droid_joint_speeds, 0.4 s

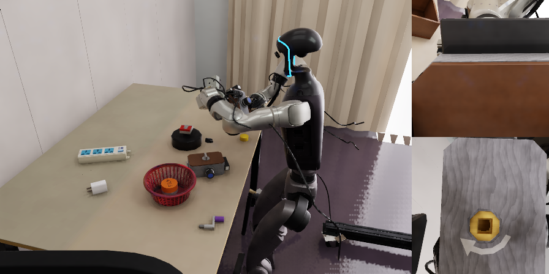R joints -76 -82 120 -20 -72 33 -53, 215 -59 158, 20 98 2, -80 15 59, 81. L joints -85 44 -55 17 -84 52 -60, 257 -37 212, -32 -91 -26, -81 11 58, 74. Camera -97 1120 756, 32 -80 -51, -93 -37 0

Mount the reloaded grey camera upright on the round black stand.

[0.00, 0.00, 0.00, 0.00, 0.00, 0.00, 0.01, 0.00, -0.01, 0.00, 0.00, 0.00, -0.01, 0.00, 0.01, 0.59]
